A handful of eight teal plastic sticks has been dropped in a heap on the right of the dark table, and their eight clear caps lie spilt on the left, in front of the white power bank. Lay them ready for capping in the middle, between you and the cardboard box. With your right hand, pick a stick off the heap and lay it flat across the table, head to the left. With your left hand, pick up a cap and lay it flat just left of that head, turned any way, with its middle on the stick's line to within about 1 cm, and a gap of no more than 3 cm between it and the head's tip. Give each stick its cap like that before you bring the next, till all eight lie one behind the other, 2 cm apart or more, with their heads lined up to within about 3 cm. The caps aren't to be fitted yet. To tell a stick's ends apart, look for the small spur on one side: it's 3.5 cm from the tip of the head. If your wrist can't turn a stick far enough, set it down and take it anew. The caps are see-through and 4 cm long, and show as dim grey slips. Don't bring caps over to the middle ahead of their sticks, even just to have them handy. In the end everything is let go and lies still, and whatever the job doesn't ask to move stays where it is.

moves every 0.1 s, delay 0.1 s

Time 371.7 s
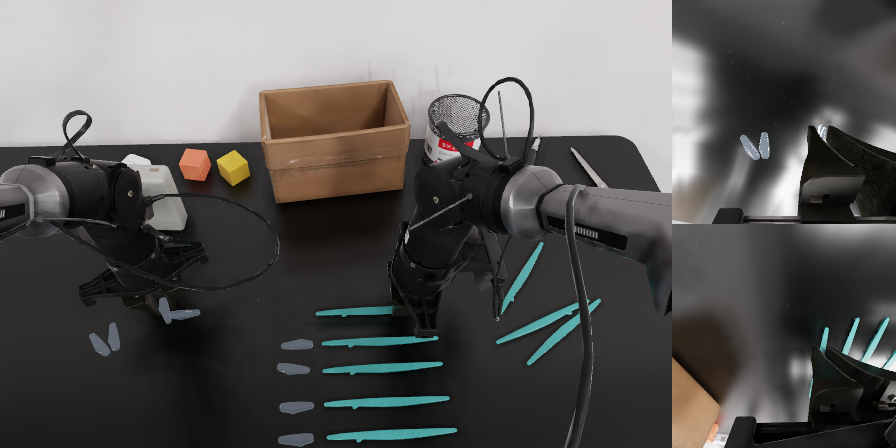C553 R517651326488599500505500400016 L443654330501600501591498541009

R503507499 L500503499
R503507499 L500503499
R502506499 L500503499
R503495500499497500500 L500496499499501500492
R504485500499494500500 L500490499499501500492
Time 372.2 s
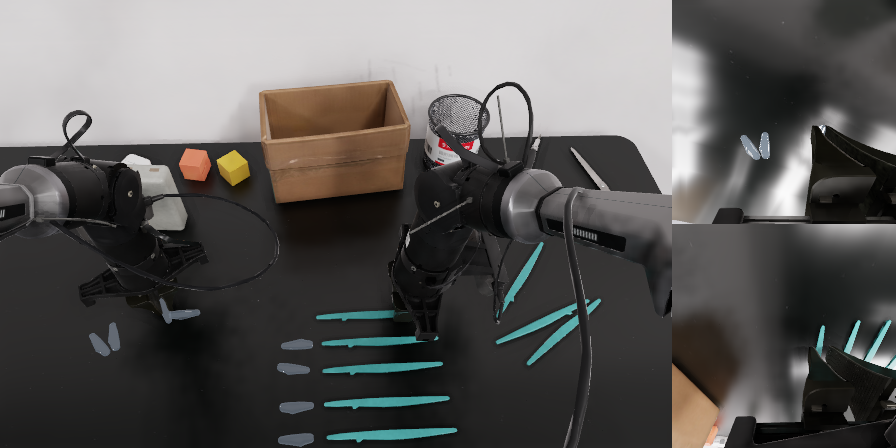C553 R517652326488599500505500400017 L443654330501600501591499541008

R516478504500487499500 L501484499499498500494
R527473508501481499500 L501478500500495500494
R537476512501476500539 L504476501501487500494
R542481514501475500539 L508476501502480499494
R543487514501474499525 L512479501502475499494
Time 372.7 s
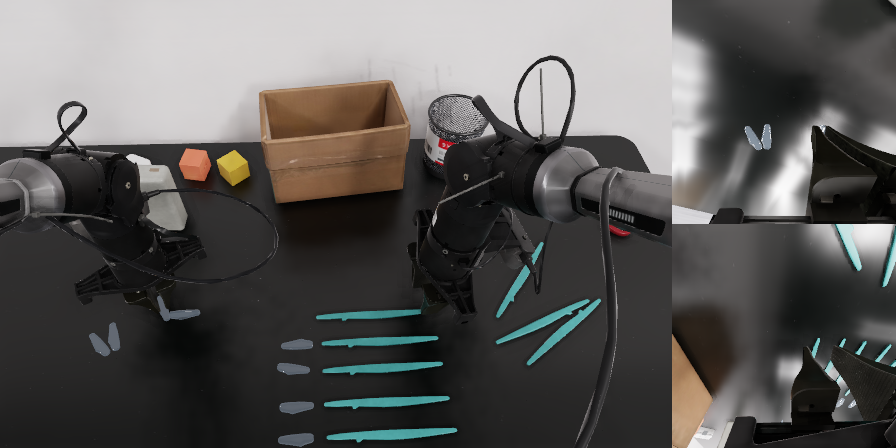C553 R528646329489599497528500404049 L444650329501600499587500550008

R543489514501474499506 L514482500501474499494
R542490514501474500500 L515484500501473499494
R542491513501474500500 L515485500502474499494
R529492509501482500500 L511486501502481499494
R526494508501484499500 L510487501502483499494
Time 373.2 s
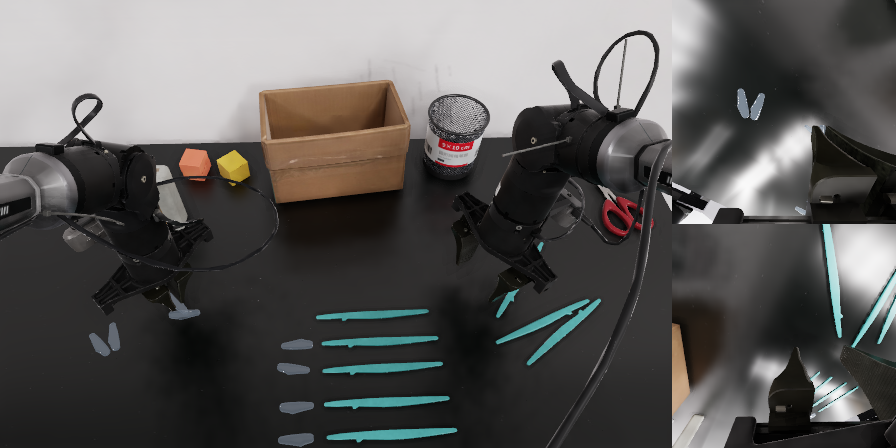C553 R544644333490599494558501418055 L449648329501600500566500575008

R524494508501485499500 L510487501502485499494
R525495508501485499500 L510487501502485500494
R522496507500487499500 L508488501501488500494
R518497505500489498500 L505488501501492500494
R516497505500490498500 L502489501501496499494
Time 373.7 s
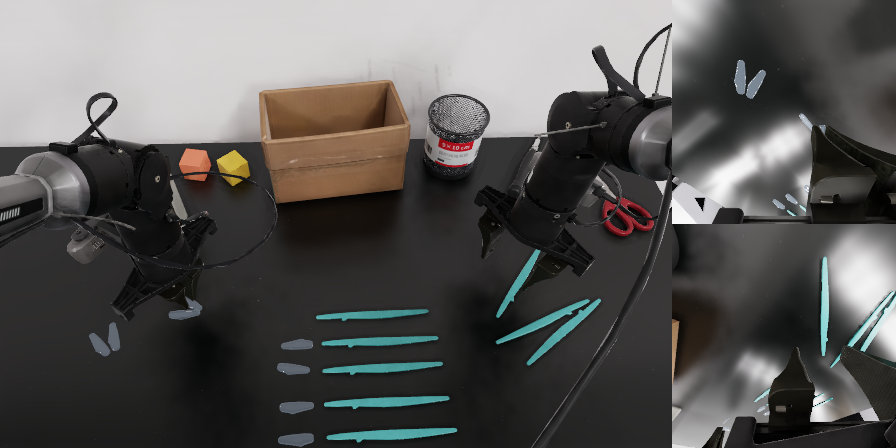C553 R552644336491599494570502428055 L451647329500600500553500585008

R514497504500491499500 L501490501
R513497504499492499500 L501491502
R513497504499492499500 L501490502
R512497503500492499500 L501492502
R512497503500492499500 L501494501
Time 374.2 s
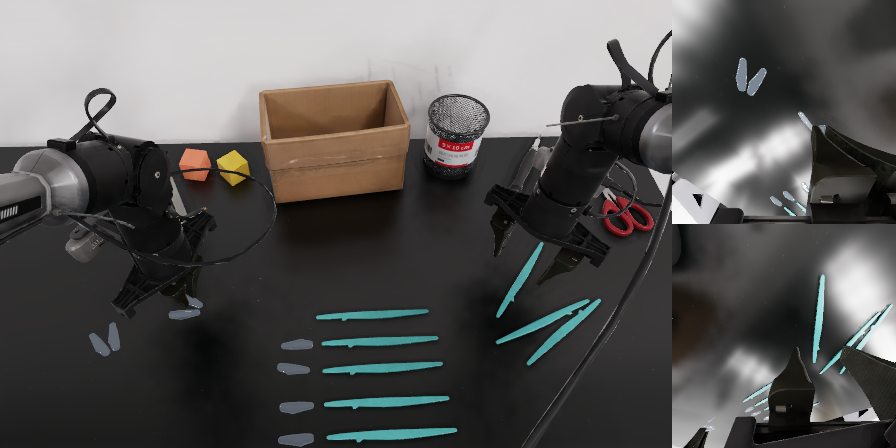C553 R556643337492599493576501435055 L451646329501600500552499585008

R509497503500494499500 L500497500
R507497502500497499500
R505497501
R504497501
R504497501
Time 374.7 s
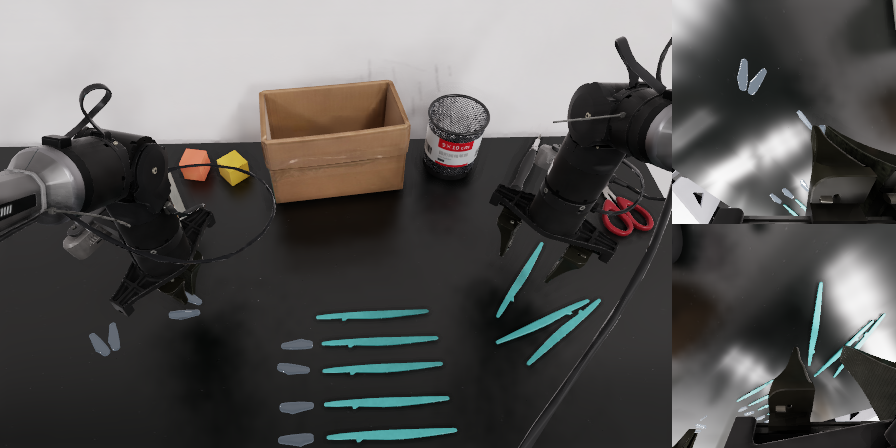C553 R558643337492599493579502439055 L451644330501600501552499586008

R504497501
R503497501
R502498501
hold
hold
hold
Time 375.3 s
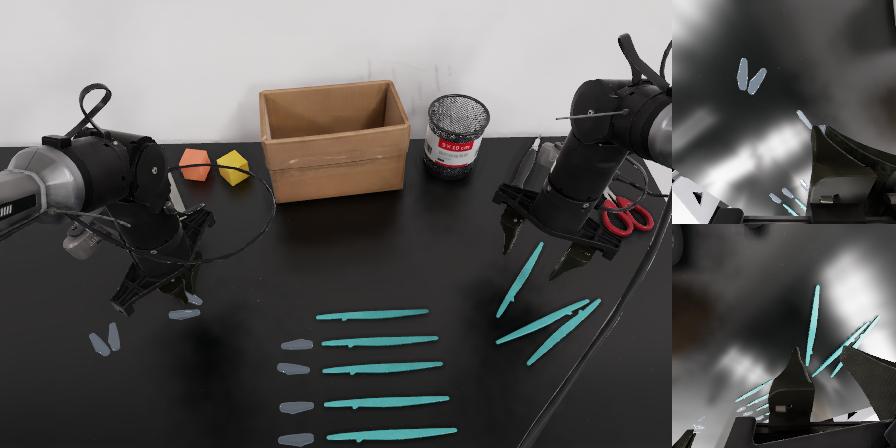C553 R558643337493599492580501440055 L452644330501600501552499586008

hold
R501504501500500500467 L513502499500495500494
R502508502500500500467 L526503497500490500494
R502512502500500500480 L538503496500486500494
R501515503 L543505496500485500494
R500518502 L543508495499485500494
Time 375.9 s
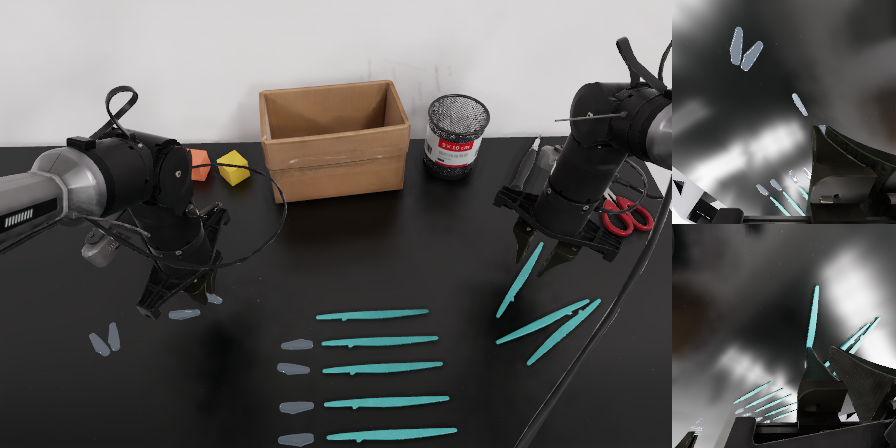C553 R559644337493599491580500440023 L459644329501600502541497591008

R500522501 L542510494499485500494
R500523500 L541511494498485500494
R500522500 L542512494498485500494
R499516500 L536517495499486501494
R499512500 L530521495498487501494
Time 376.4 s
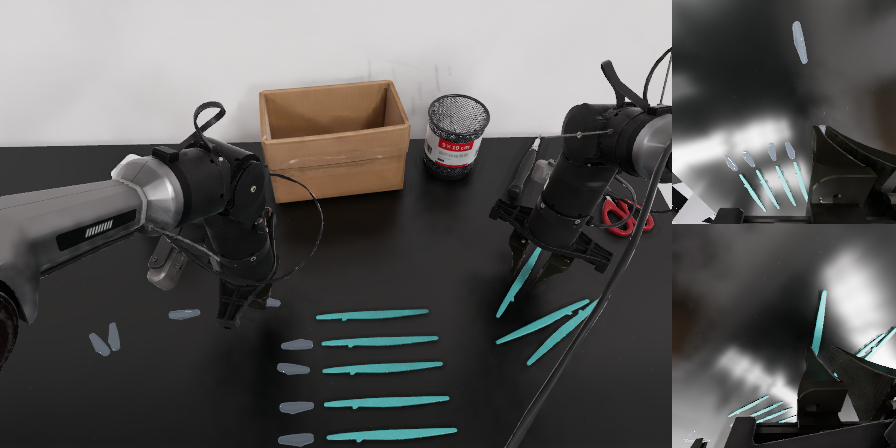C553 R560652338494599491580500440023 L477646328502600503518497598008

R498508500 L519521496499492501494
R498507500 L511519499500497500494
R498506499 L506514501
R498505499 L503512500
R498504499 L500510498
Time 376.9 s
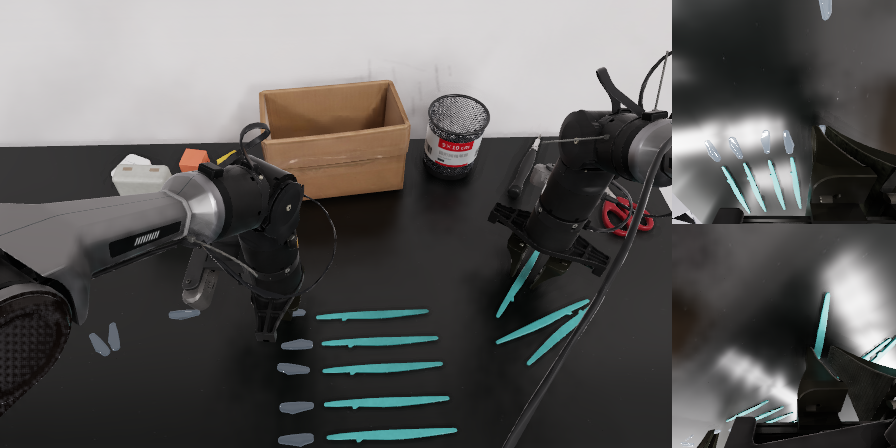C553 R560653338494599492580500440023 L481651327502600502511497599008

R498504499 L498509498
R498503499500500500485 L498509498499501501514
R499503499500500500485 L498508498499501501512
R499503500500500500492 L498508497499501501509
R498503500 L498508497
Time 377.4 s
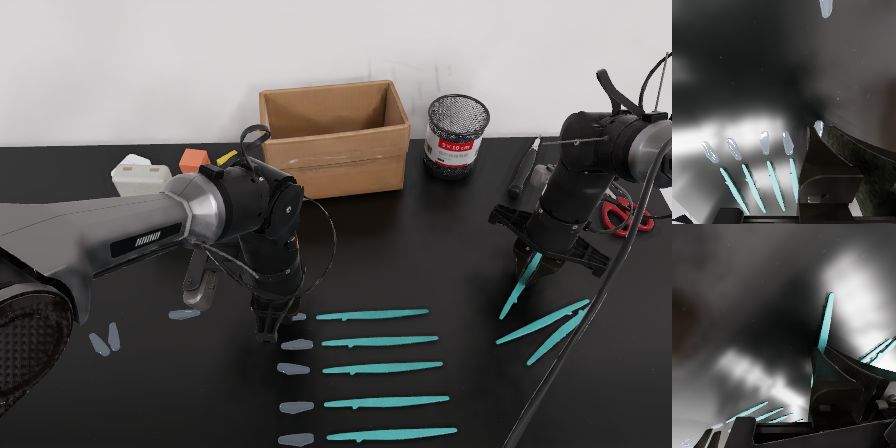C553 R560653338494599492580500440007 L481651327502600502511498599019

R498503500 L498508498
R499503500 L499507498
R499503500 L499506499
R499496500500500500493 L498496499499499501500
R499490499500500500493 L496485499500498501500
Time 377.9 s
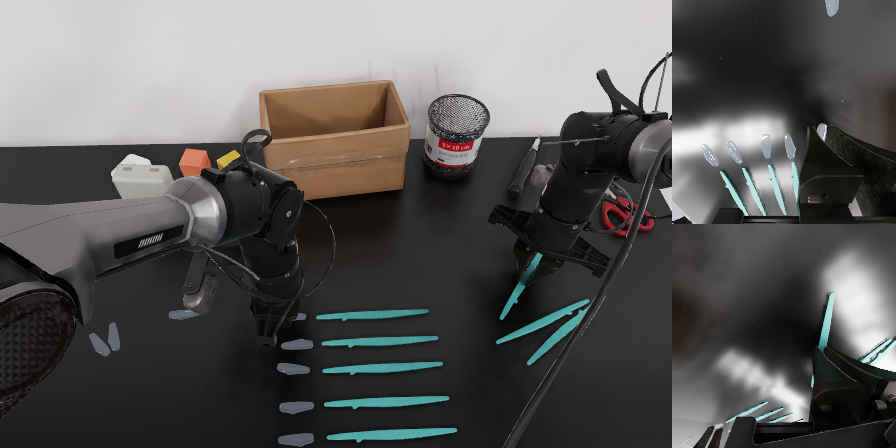C553 R560653338494599492580500440006 L481653327501600501511498599019

R499485499500501500495 L485480498500494501500
R499480499500503500495 L474475498500490500500
R497478500500511501495 L465479496500487500540
R495477500500519501495 L459485494500486501540
R491479500500524501495 L458490493500487501528
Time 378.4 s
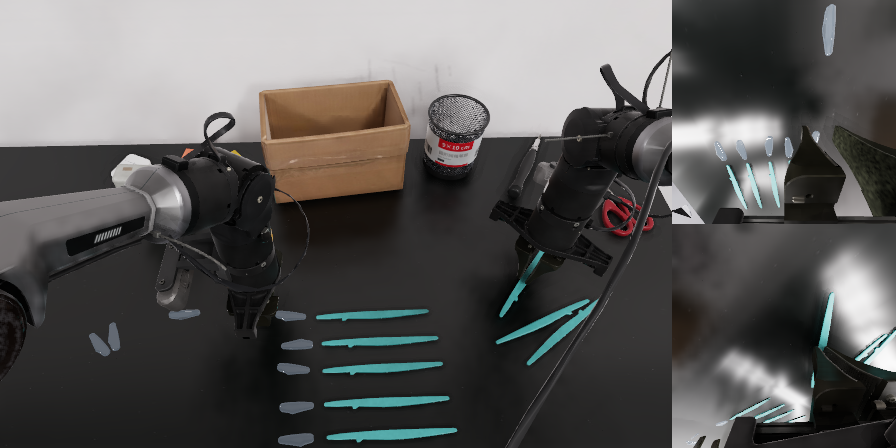C553 R559651338493599492577500436006 L473647326501600502501498600042

R490480500500526501495 L459493494500487500508
R488482500500526501495 L460494496501487500500
R487484499500526501495 L460494498501487500500
R487486499500526501495 L460494498502487500500
R487487499501526501495 L460494498502487500500
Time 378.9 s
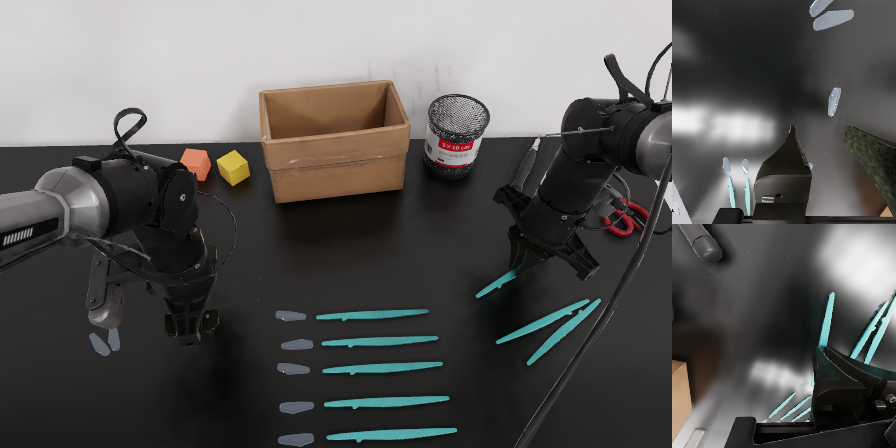C553 R556648338491599494550500413006 L455646323500600500482500598060

R487488499501526501495 L460495497502487500500
R487488499501526501495 L461495497502488500500
R491489500501519501495 L473495498501492500500
R492490500501517501495 L477495499501493500500
R492490500501515501495 L478495499501494500500
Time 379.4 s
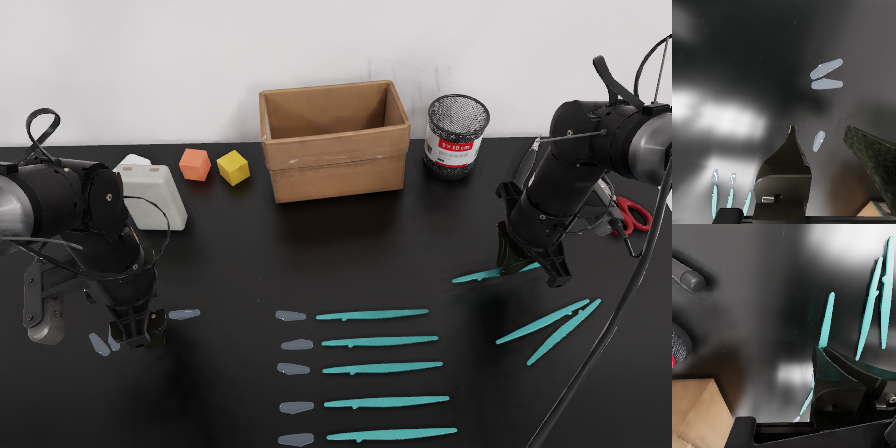C553 R551646338490599497519499402006 L440645322500600500465500594060

R492490500501515500495 L478495498501494500500
R494490500501512500495 L483495499501496500500
R496491500501507500495 L486496499502496500500
R499491500501503500495 L488496499502497500500
R500491500 L489496499501497500500
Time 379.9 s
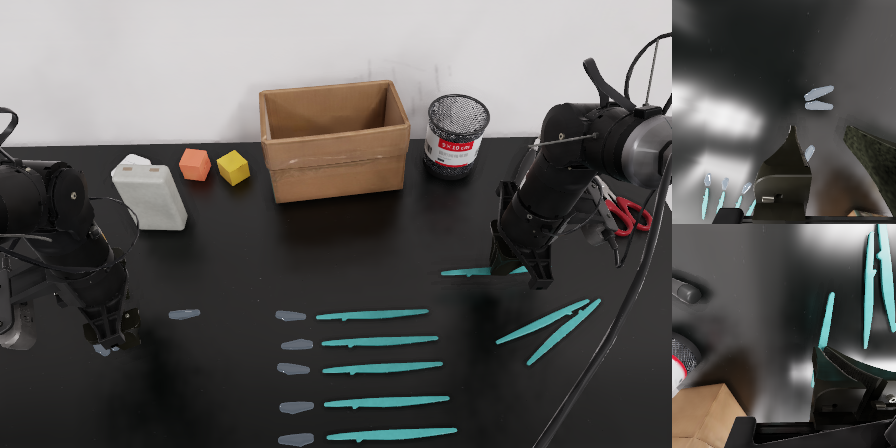C553 R549646338489599498506499400006 L433645321500600500458500591060

R500491500 L490495500501497500500
R500491501 L491495501501497500500
R500493500 L491495501502497500500
R500496500 L492495501502497500500
R500497500 L495495501
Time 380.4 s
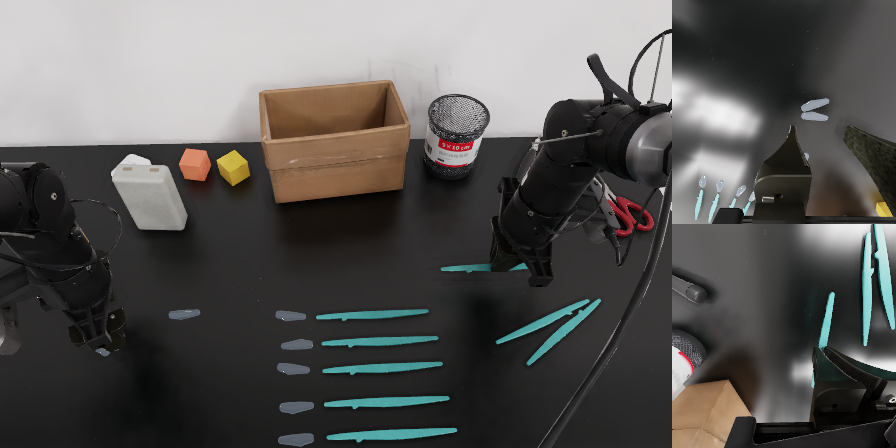C553 R548644338489599500505501400006 L429645321500600500454500589060

L497496501
L499496501
L500496501
L500496501
L500496501
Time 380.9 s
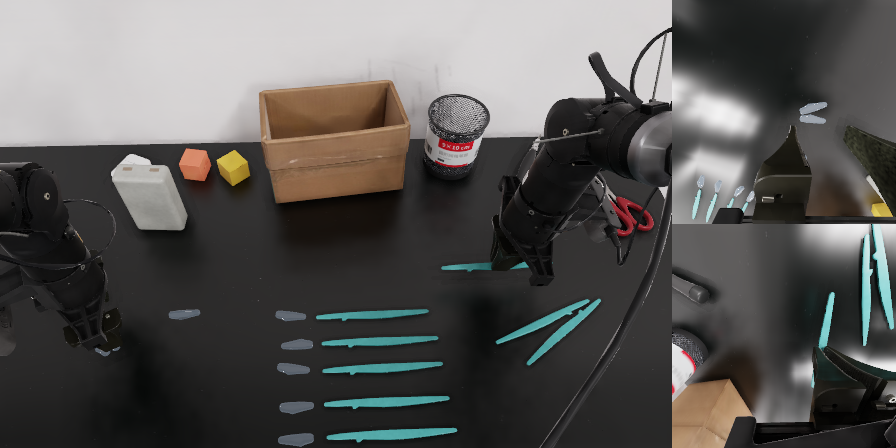C553 R549644338489599500505501400006 L428645321500600500452499588060

L500497501
hold
hold
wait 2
R486501499499500501495 L500502500500500500491
R473502498 L499505500500500500491
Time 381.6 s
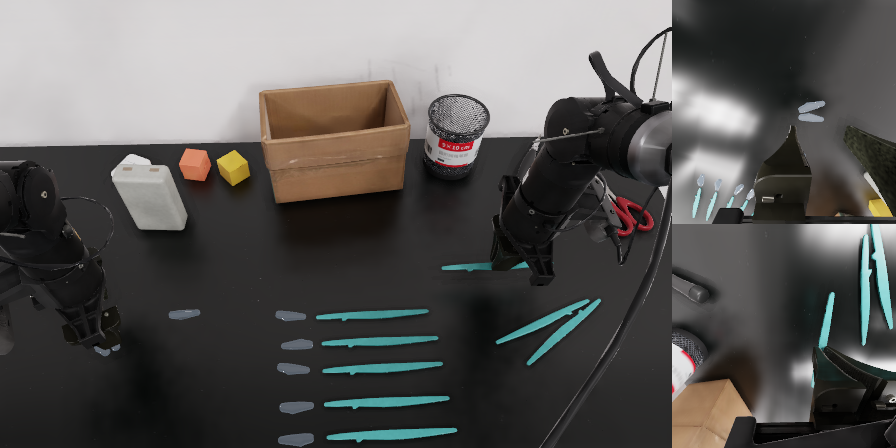C553 R548644338489599500505501400006 L428644321500600501452499588058

R461503497 L499507500500500500495
R456506495497501500495 L499509501
R456507494496501500495 L500510500
R457508494496501500495 L500512500
R457508494497501499495 L500516499
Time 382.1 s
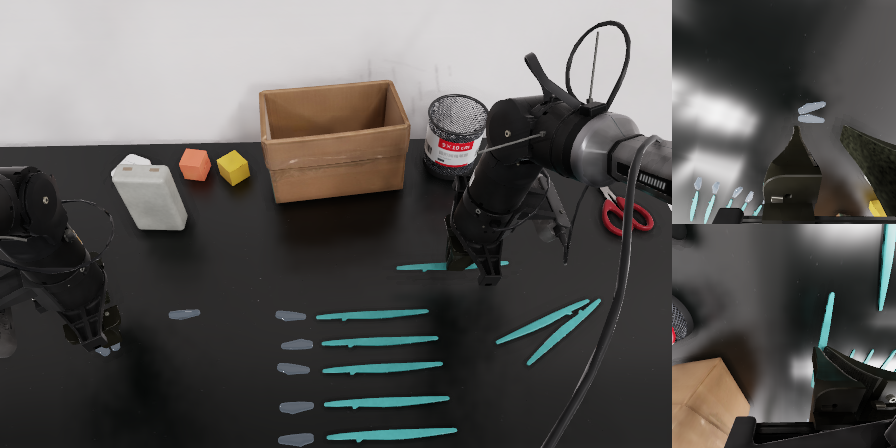C553 R530643337488599499505500400006 L428646321500600503453497588052

R457509494497501499495 L500520499
R457510494497501499495 L500521499
R458511494497501500495 L500521499
R465516494497501499495 L500516500
R471521495497500499495 L500513500
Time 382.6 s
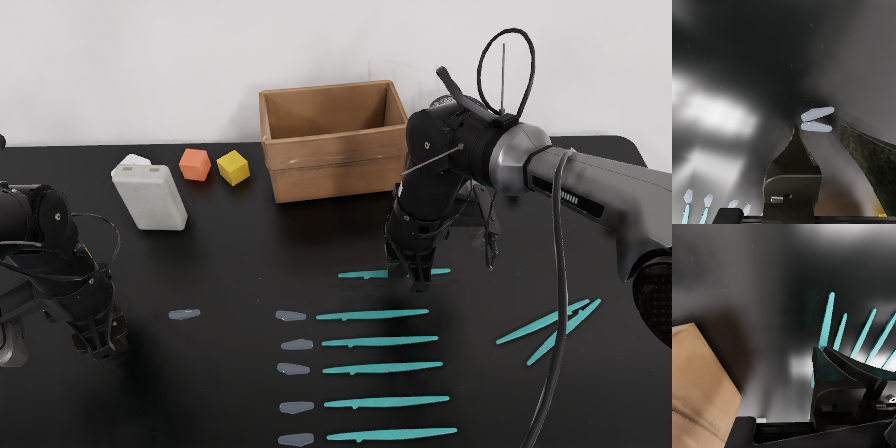C553 R512646336488599497505498400006 L428652321500600503453498588052

R483521496497500499495 L500509499
R492519498 L500508498
R498514499 L500506498
R499511500 L500506498
R500508501 L500505498
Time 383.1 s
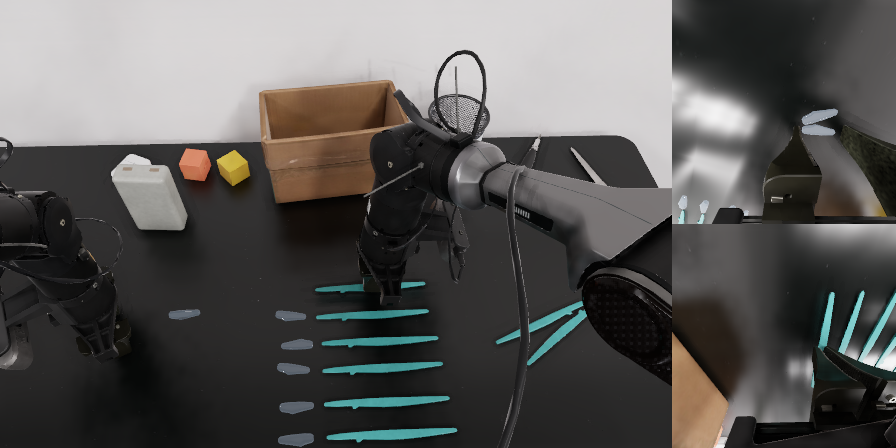C553 R508651335490599494506495400006 L428653321500600503453497588052

R502507501 L500505498
R502507501500501500514 L500504499498500500482
R502507501500501500512 L500503499499500500482
R502506500499501500509 L499503500499500501491
R502506500 L499502502
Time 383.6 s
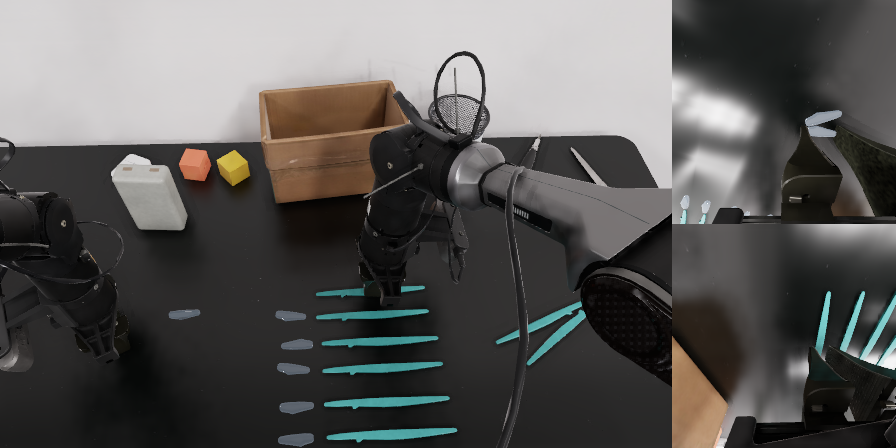C553 R508651335490599494506495400016 L428654321500600501452499588035

R502507500 L499502502
R501506501 L499502502
R503497500500500500500 L499496502500500500493
R505487499500499500500 L499490501500500500493
R516481495501496499500 L499484501500503500494
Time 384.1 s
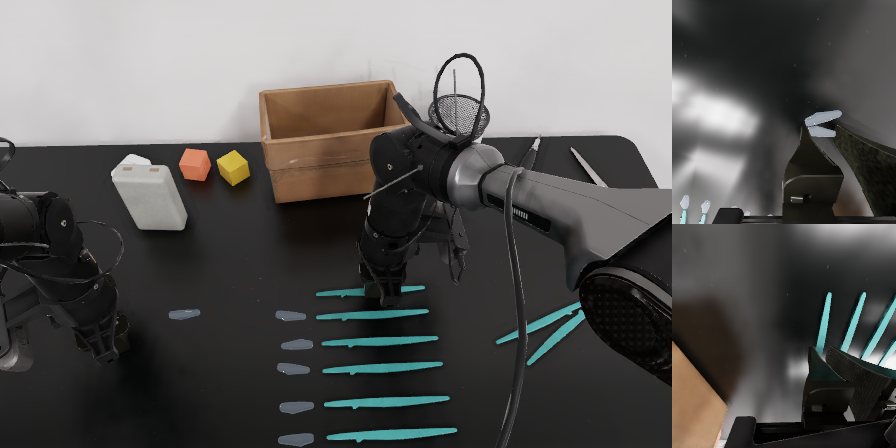C553 R508651335490599494505495400017 L428654321500600501452499588034

R527476492502493498500 L500479502501505501494
R538481488502491497539 L503477502501513501494
R543487487502490497539 L505478502501519501504
R544493487503490497525 L509482503501525501500
R543495489504490497506 L512484504501527501500
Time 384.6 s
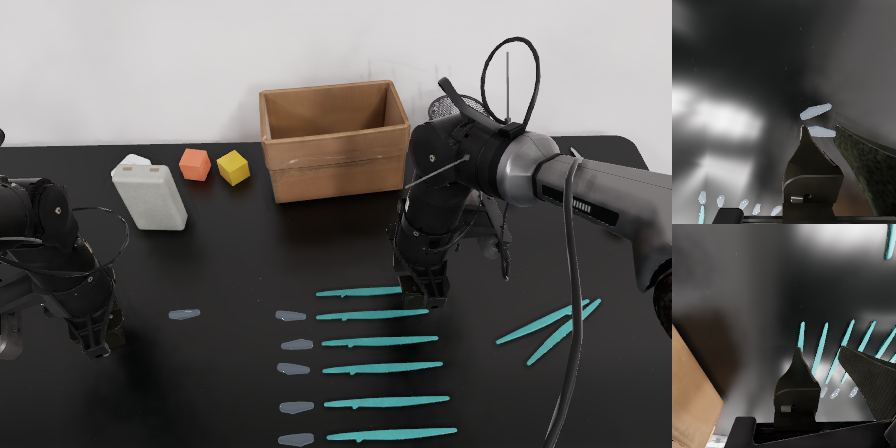C553 R520645330493600494513495401052 L429650321500600501464499593034

R542496490504489498500 L514485504501527501500
R543496490504489498500 L514486505501527501500
R543496490504489497500 L514487504501527501500
R542497490504490497500 L514487505501527501500
R529497494503492498500 L510489503501520501500
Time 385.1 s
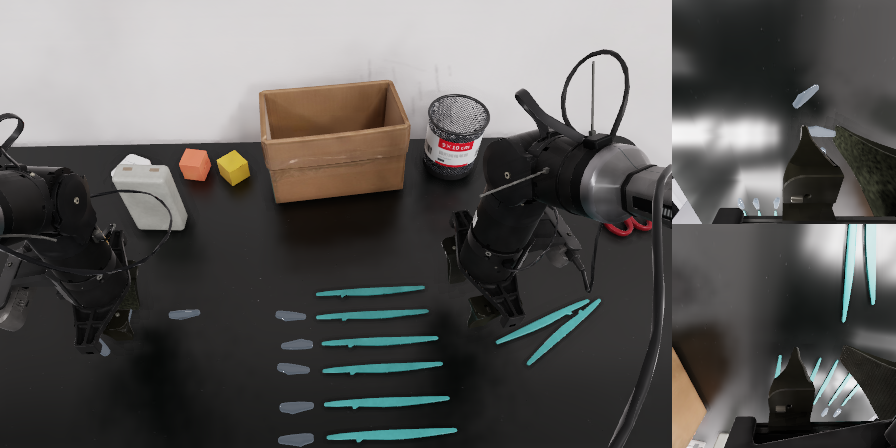C553 R538644324497600497525498403055 L434647323500600501499499600034

R525497495502493498500 L509490503501517500500
R523497495502493498500 L509491502501516500500
R523497494502494498500 L509491503501516501500
R520498495502495499500 L508491502501513501500
R516498497502495499500 L505492501500508501500
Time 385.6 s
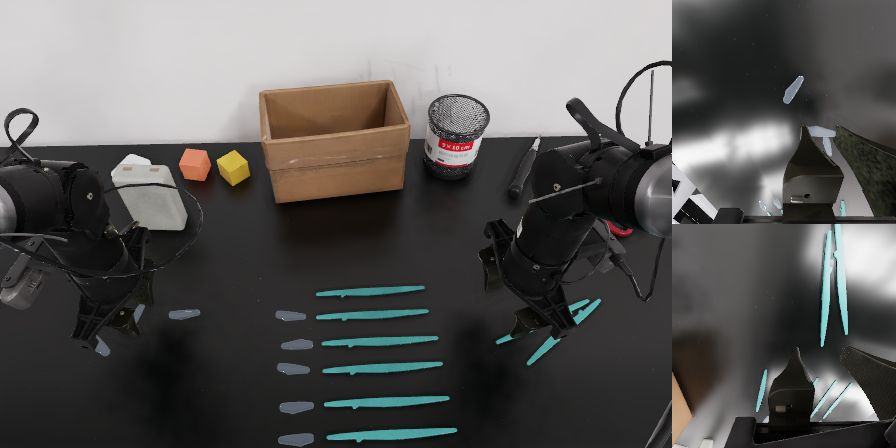C553 R548644321499600498532498405055 L438646323501600501521498598034

R514498498502495499500 L503493501500504500500
R512497498502495499500 L502493501
R511497499502496499500 L502494501
R510497499502496499500 L501494500
R510498499502496499500 L501495500
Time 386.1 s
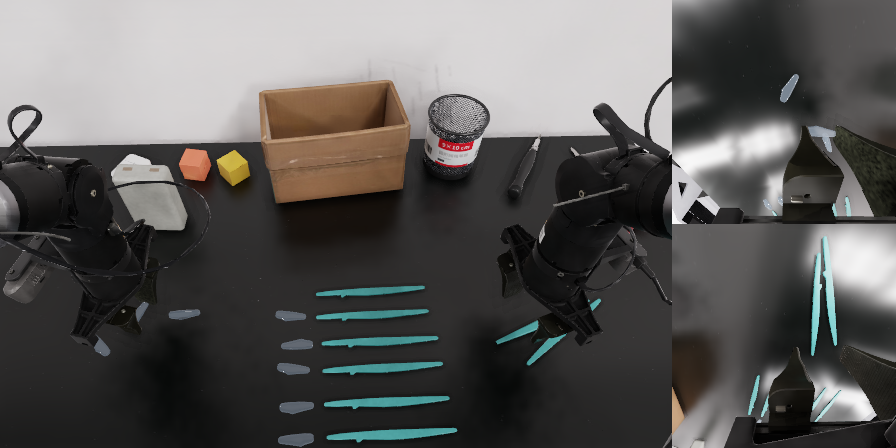C553 R553644319500600499536499407055 L439646324501600501525499597034

R510498498502496499500 L501496500
R508498499501497499500 L501496501
R505498500 L501497501
R502498501 L501498501
R502498501
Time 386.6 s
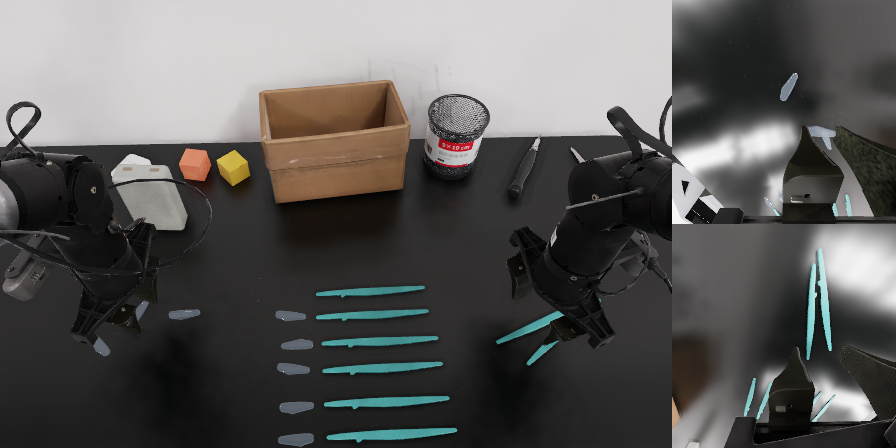C553 R555644319501600500538499407055 L439645324501600501526499597034

R502498501
R501498501
hold
hold
hold
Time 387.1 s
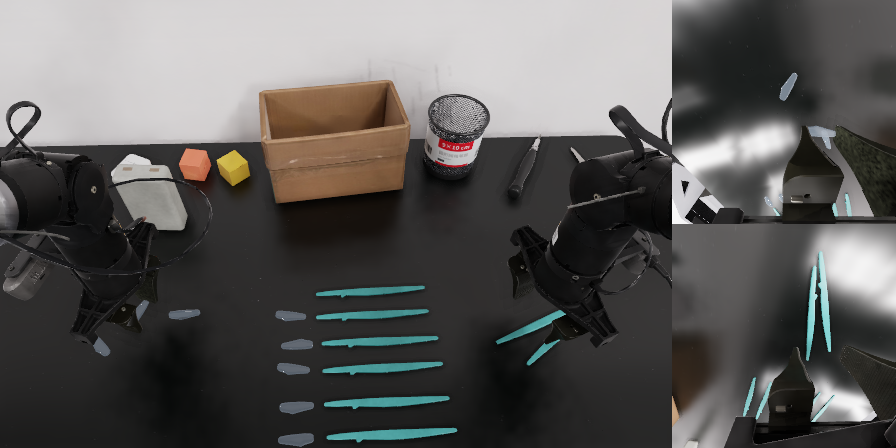C553 R556643319501600500539500408055 L439644324501600501526499596034

hold
R500500500500500500467 L510501502500508500500
R500500500500500500467 L520501505500516501500
R500500500500500500480 L528502506500523501500
L530504506499525501500
L529506505499525501500
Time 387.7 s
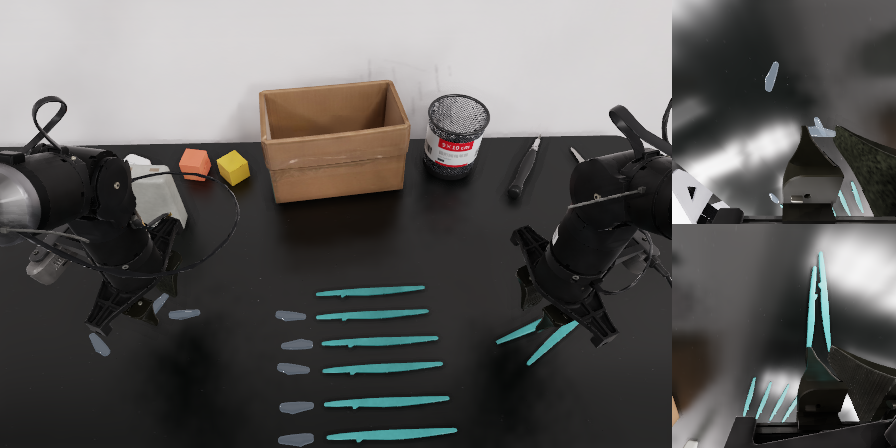C553 R556643319501600500539500408023 L448643326502600503545497589034

L528507505499525501500
R501503502 L528507505498525501500
R502505503 L529507505498525502500
R503508503 L529507505498525502500
R503511503 L529507505499525501500
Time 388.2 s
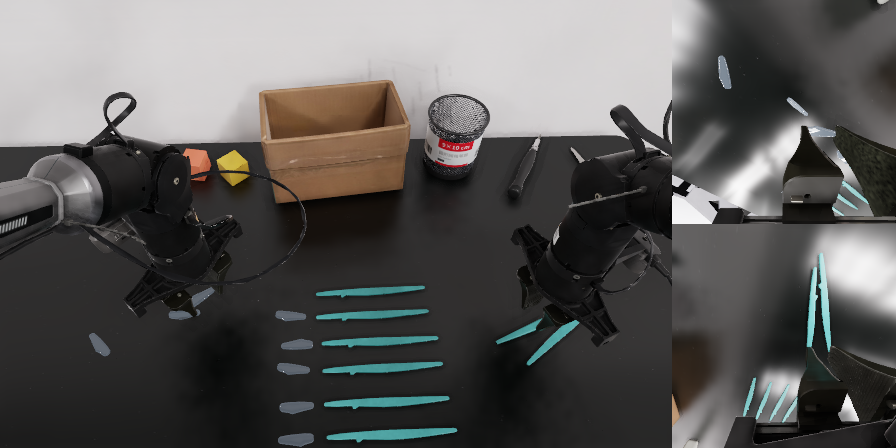C553 R556643319501600501539500408023 L460644328502600503570497571034

R502513502 L529507505499525501500
R502515500 L529507506499525502500
R501518499 L529507505499525502500
R501522499 L529508505499525502500
R501523499 L528510505499526502500
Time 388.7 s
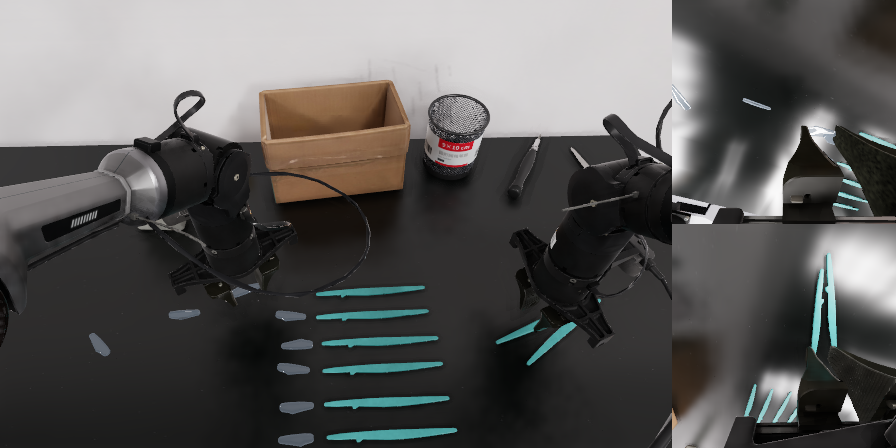C553 R557647320501600501539501408023 L473645330503600502590497543034

R501522498 L528511506499526502500
R500517498 L524515505499524502500
R500513498 L520519504499522502500
R500509498 L512520503499515502500
R500508498 L506519502499508501500
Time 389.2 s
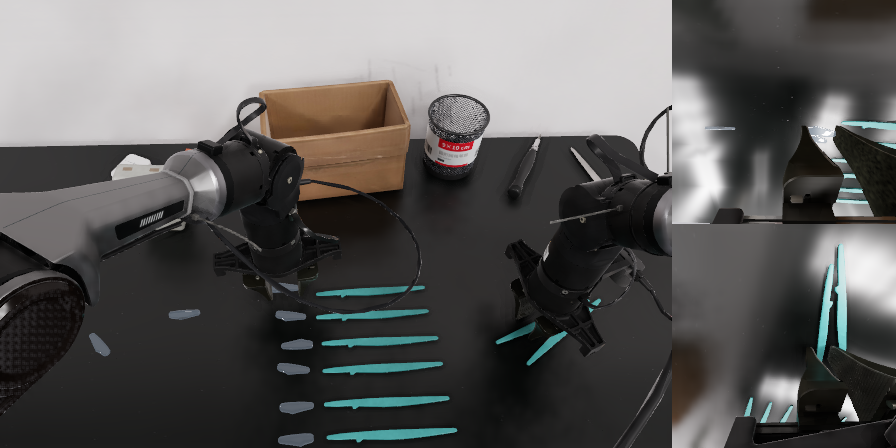C553 R557653321501600502539501408023 L484649331502600501600498510034

R500506497 L501514502500503501500
R500506497 L500511502
R500505497 L499509502
R500505497 L497508501
R500504497499500500485 L496508500500500500514
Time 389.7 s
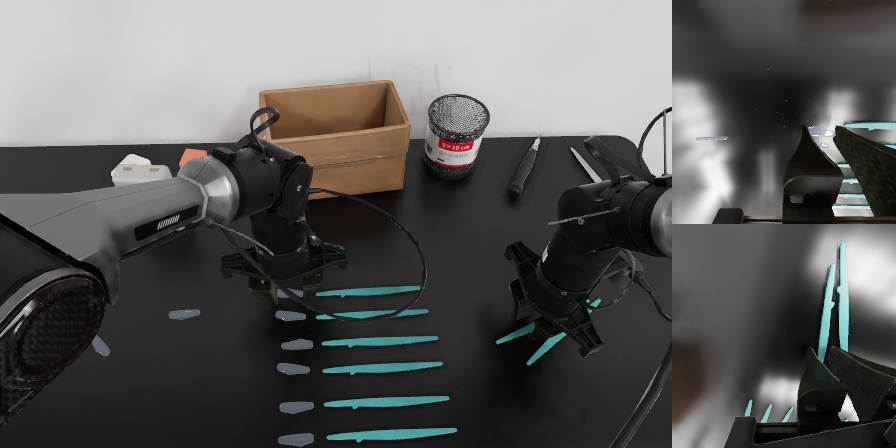C553 R557653321501600501539501408023 L484651331502600500600498508034

R500503498500500500485 L496508500499500501510
R500503499500500500492 L497507500500500501505
R499503500 L497506501
R499503501 L497506501
R499503501 L497506501
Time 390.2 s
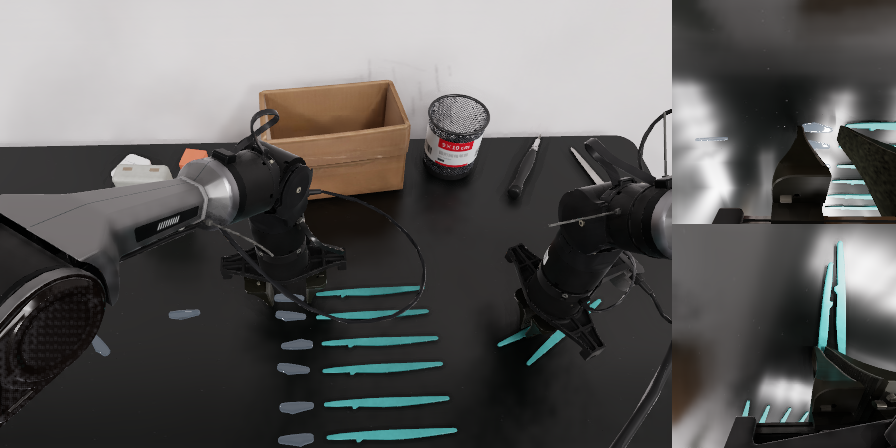C553 R557654320501600501539500408007 L484652331502600500600498507044

R499503501 L497506500
R499497501500500500493 L496496499499498500500
R499491500500500500493 L495486499499497500500
R499486500500499500495 L484480496499493500500
R499481501501498500495 L474475494500489499500
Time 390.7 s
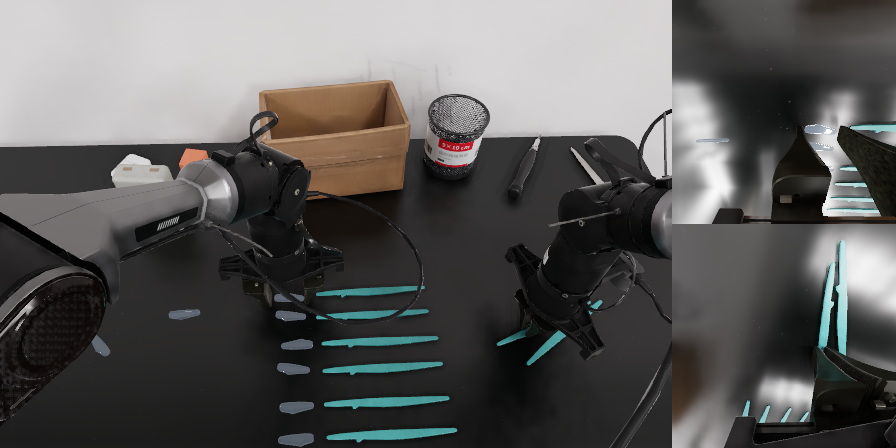C553 R557653320501600501540500408005 L483651331501600500600499509044

R497480502501490500495 L466479490500486499517
R496481503501482500495 L461485488500484500517
R494484504501476500495 L460491488500484500509
R492486505501473500495 L461493489500484499500
R490487505501473500495 L461494491501485499500
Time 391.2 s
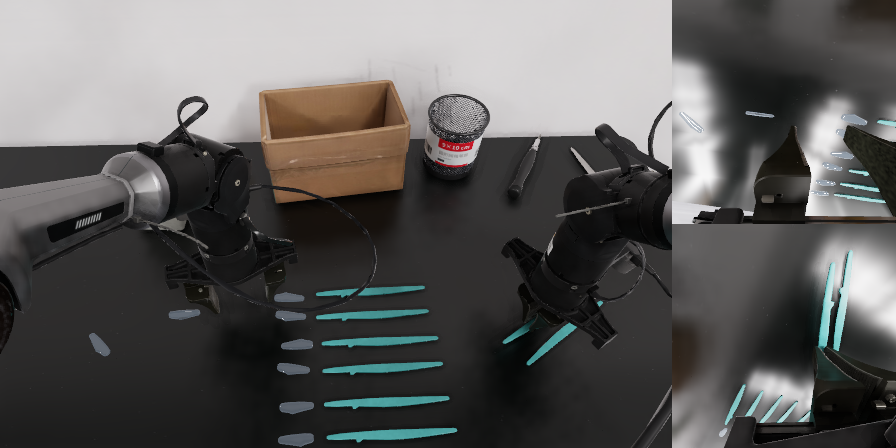C553 R557649320501600501558500419006 L467646326500600499596500528060

R489487505501473500495 L461494491501485499500
R489489505501473499495 L462495491502485499500
R488490505501473499495 L462495491502485499500
R488491506500473499495 L462495491502485499500
R489492505500473499495 L461495491501485499500
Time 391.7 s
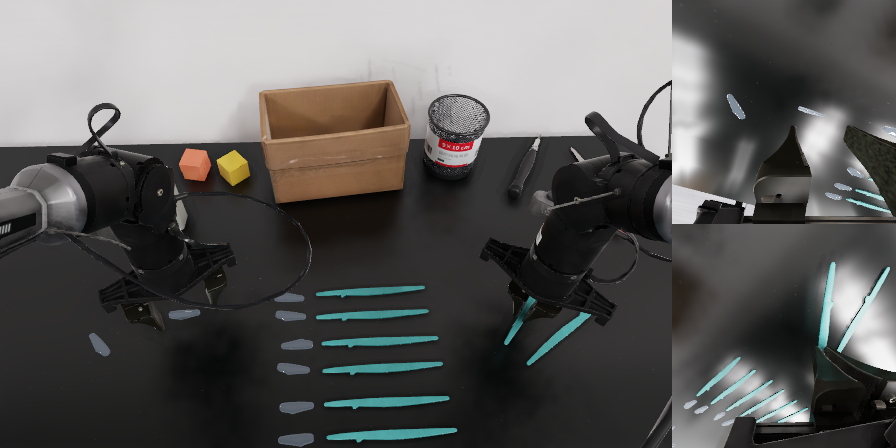C553 R553646322500600503582501442006 L452646323500600499590500544060

R490493505500472499495 L461495491501485499500
R490494504500473499495 L462495491501485499500
R493495503500481499495 L475495494502489499500
R493495503500483499495 L479496495502491499500
R493495503500485499495 L481496496502492500500
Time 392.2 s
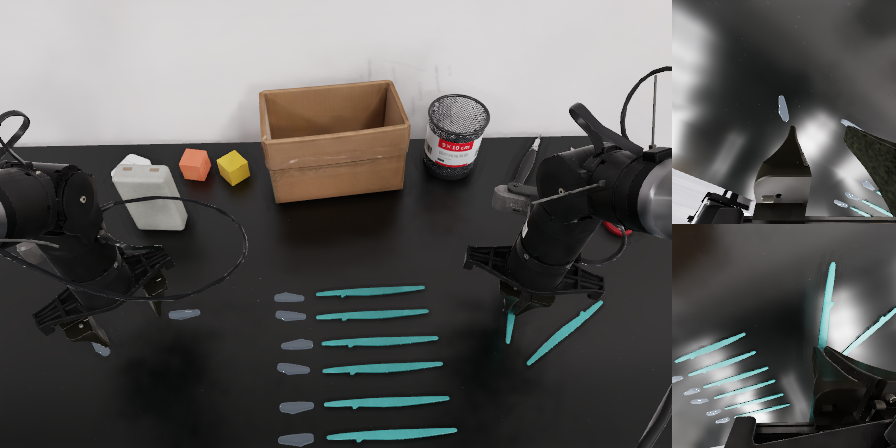C553 R550645323500600503596501472006 L437645319500600499580500560060

R493495503500484499495 L480496496502492500500
R494495503500487500495 L484496497501493499500
R496496502500492500495 L486496497501493499500
R497496502500496500495 L489496498501494499500
R498496501 L490496497501495500500
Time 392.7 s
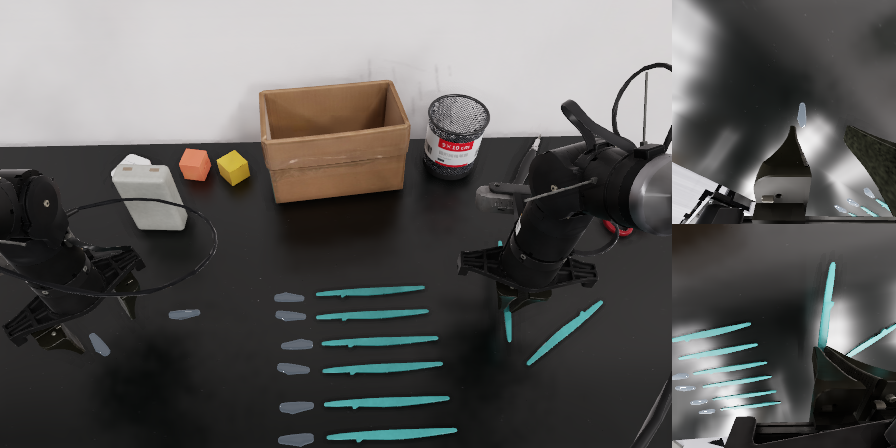C553 R549645324499600503599501487006 L430645318500600499574500567060

R498495501 L492496498501496500500
R497495501 L492496498501496499500
R498496501 L492496498501495499500
R498497500 L492496498501495499500
L495496498501497499500
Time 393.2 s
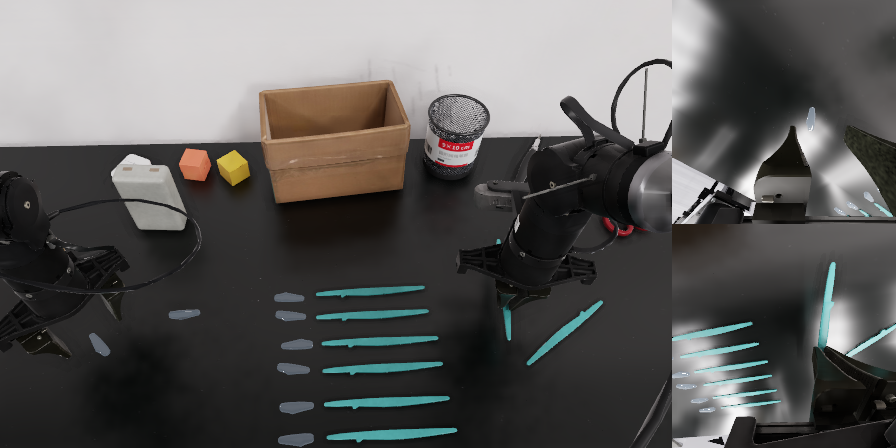C553 R548645324499600502599501488006 L425645317500600499570500571060

L498496499
L501496500
L501497500
L502497500
L502497500
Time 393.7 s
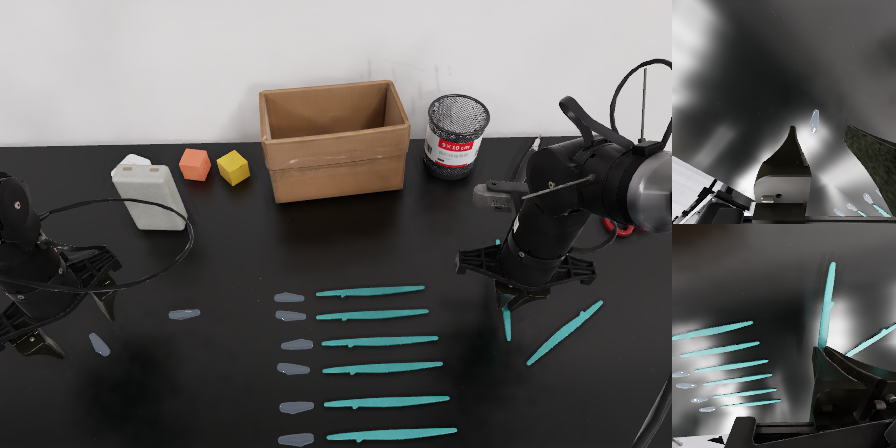C553 R548644324499600502599501488006 L425644317500600500569500572060

L501498500
hold
hold
hold
hold
R500500500500477499495 L500500500500500501464
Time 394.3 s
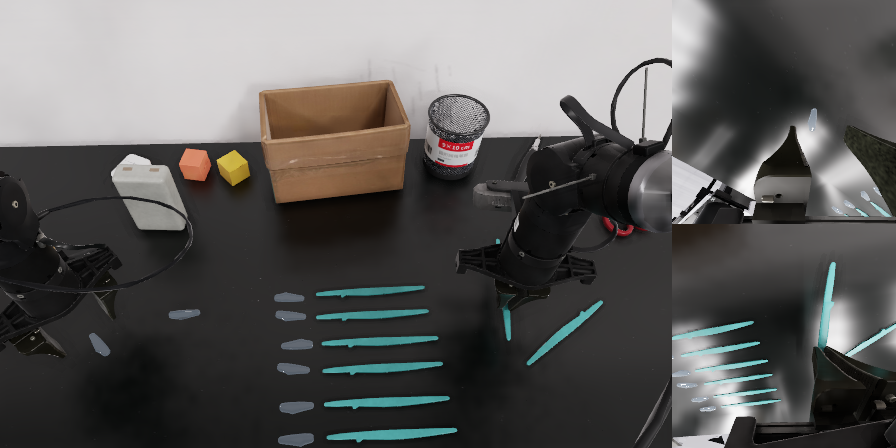C553 R548644324499600502599501489006 L425644317501600501569499572060

R500500500501453499495 L500500500500500501464
R500500500501435498495 L500500500500499500478
R501501500501428498495
R491502505500443499495
R480502511500458499495
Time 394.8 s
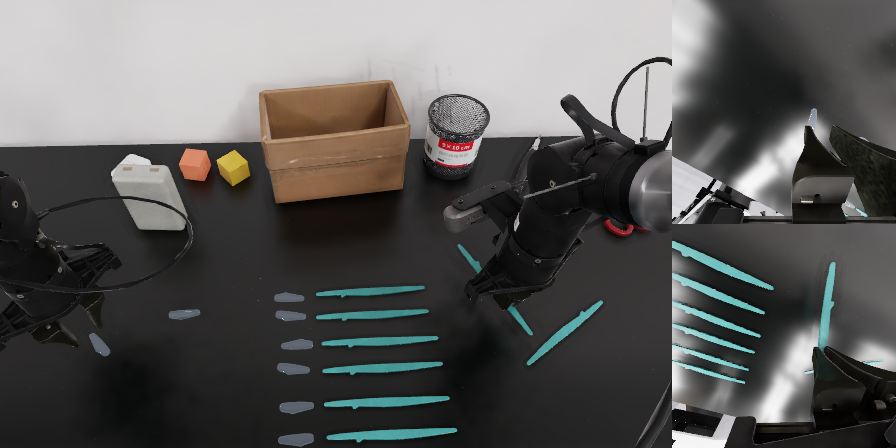C553 R548644324498600502585500553006 L425644317501600501569499572025

R472503515500470500495 L499503501
R469506515499474499495 L499505501
R470507514499475499495 L499508501
R470506514499476499495 L499510501
R470506515499476499495 L500512501
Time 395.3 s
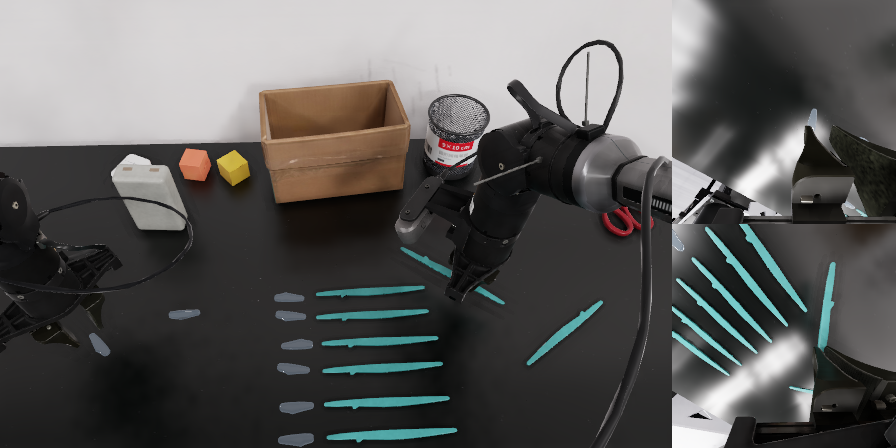C553 R536644332497600503552499585006 L425645317501600501569499572025

R470506515499476499495 L500513501
R470507515499476499495 L500517501
R470508514499476498495 L499520501
R471510514499476498495 L499521501
R471511514499475498495 L500520501
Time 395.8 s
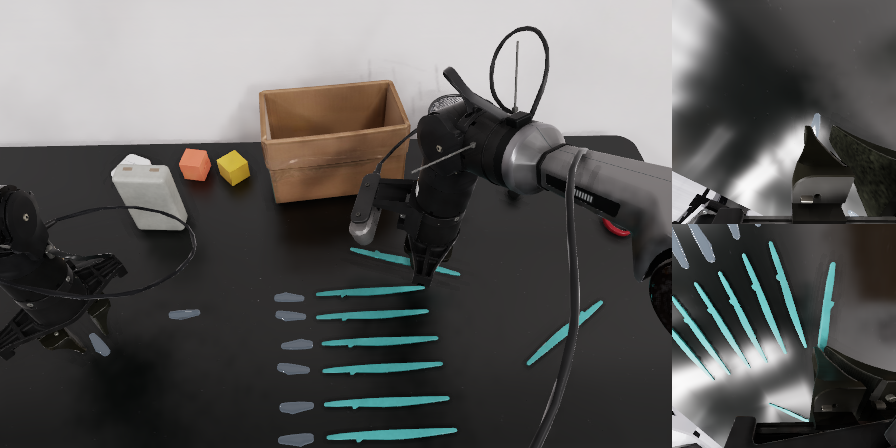C553 R524645339496600503525499597006 L425649317501600501569499572025

R476515512499477498495 L500516501
R480519510499478498495 L500513500
R489520506499486498495 L499509500
R495519503499492499495 L499508500
R500514501499497499495 L500506500
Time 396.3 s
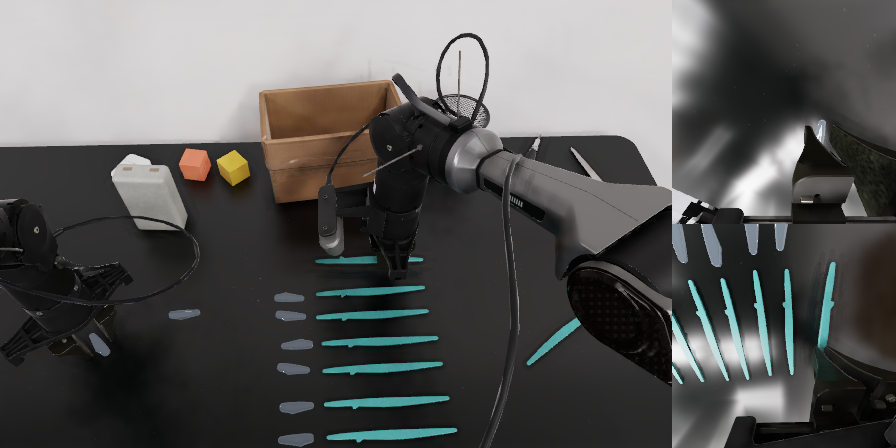C553 R515650343496600501498499600006 L425653318501600501569498572025

R501510501 L500506500
R502507500 L500505499
R503506500 L499505499
R503506500500499499514 L499505499499500500484
R503506500500499500512 L500504500500500500484
